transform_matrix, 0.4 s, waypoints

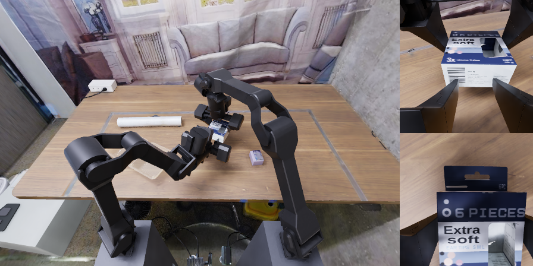R 406 -56 91, 16 -15 -98, -47 -88 5, 72. L 346 -24 85, 83 -42 -37, -44 -90 2, 38. Camera -146 5 631, 69 3 -72, 1 -100 -2
right matrix: 0.868 -0.469 0.164 0.406 -0.448 -0.882 -0.147 -0.056 0.214 0.054 -0.975 0.091; gripper: 0.072
left matrix: 0.336 -0.444 0.831 0.346 -0.151 -0.896 -0.417 -0.024 0.930 0.015 -0.368 0.085; gripper: 0.038

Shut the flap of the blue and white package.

right matrix: 0.868 -0.468 0.166 0.406 -0.448 -0.882 -0.144 -0.055 0.214 0.051 -0.976 0.092; gripper: 0.031
left matrix: 0.334 -0.445 0.831 0.340 -0.153 -0.895 -0.418 -0.022 0.930 0.012 -0.367 0.090; gripper: 0.039
